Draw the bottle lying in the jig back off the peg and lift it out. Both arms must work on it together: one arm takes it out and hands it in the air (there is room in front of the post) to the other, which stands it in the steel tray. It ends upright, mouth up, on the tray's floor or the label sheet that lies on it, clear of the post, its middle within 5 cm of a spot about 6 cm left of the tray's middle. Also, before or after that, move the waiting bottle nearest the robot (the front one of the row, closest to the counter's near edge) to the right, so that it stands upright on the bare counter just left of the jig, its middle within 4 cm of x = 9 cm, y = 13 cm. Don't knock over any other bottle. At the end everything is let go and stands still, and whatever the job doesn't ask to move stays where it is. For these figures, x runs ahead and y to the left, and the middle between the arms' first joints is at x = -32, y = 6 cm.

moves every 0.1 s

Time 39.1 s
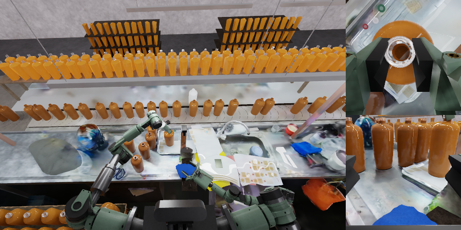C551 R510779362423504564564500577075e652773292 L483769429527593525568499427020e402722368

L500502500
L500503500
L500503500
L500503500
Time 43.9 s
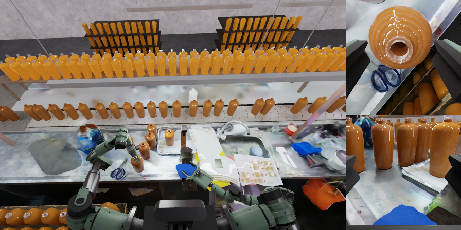C551 R510779362423504564564500577075e652773292 L424769373501600500557499418059e366733360

L500506500500500500460
L500502500500500500460
L500500500500500500460
L500500500500500500471
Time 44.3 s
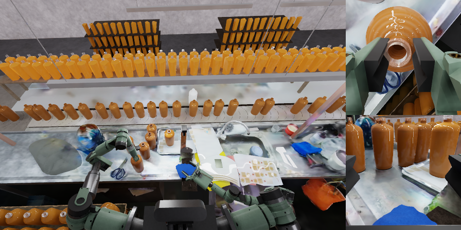C551 R510779362423504564564500577075e652773292 L424770373501600500557499418022e366734359

L500500500500500500479
L500500500500500500479
L500500500500500500480
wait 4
L500492498
L500483495
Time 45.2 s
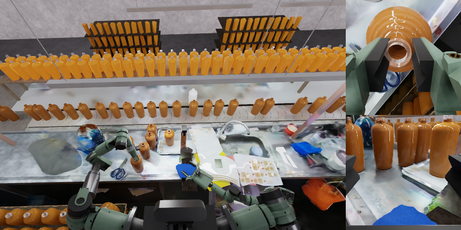C551 R510779362423504564564500577075e652773292 L424769373501600499557499418021e367733360

L510477494501501501490
L521475494
L539484497
L552493500
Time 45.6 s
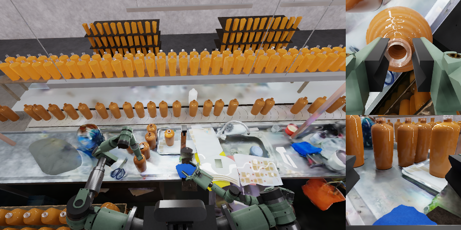C551 R510779362423504564564500577075e652773292 L435761371499600500557501418021e379727365

L558498502
L558499504
L558499506
L558498507
